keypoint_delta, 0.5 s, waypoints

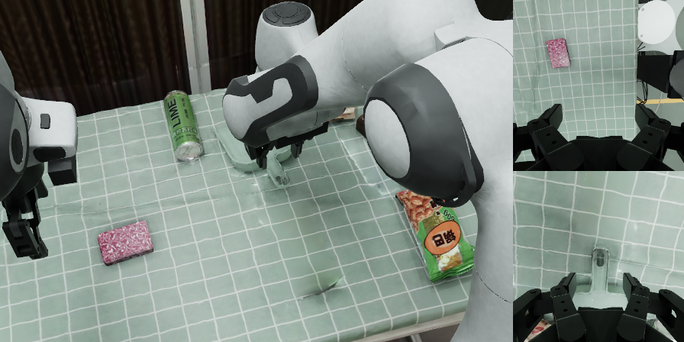R 41 926 703, 0 100 -1, -91 -1 -41, 56. L -280 706 428, 1 100 -1, 19 -1 -98, 85. Camera 1019, 0 81 59, 100 0 0

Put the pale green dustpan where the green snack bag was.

R498504502496500501504501506
